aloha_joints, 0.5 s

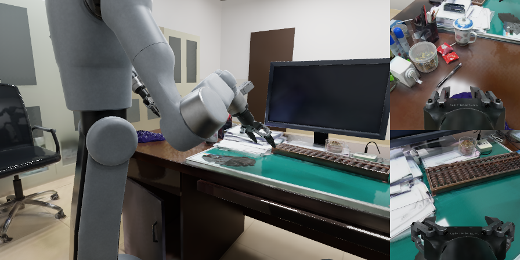R joints -48 57 -10 109 84 -39 74, 532 -207 71, 63 -15 -76, -15 -99 7, 102. L joints -12 14 80 -100 -51 5 43, 370 415 118, 43 -51 -75, -77 -64 0, 44. Camera -142 -814 313, 50 84 -21, 86 -51 0
[-0.203, 0.241, 1.390, -1.737, -0.888, 0.086, 0.754, 0.44, -0.835, 0.993, -0.179, 1.907, 1.463, -0.676, 1.291, 1.00]

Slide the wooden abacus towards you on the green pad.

[-0.203, 0.241, 1.390, -1.737, -0.888, 0.086, 0.754, 0.44, -0.621, 1.017, -0.250, 1.674, 1.569, -0.608, 1.352, 1.00]
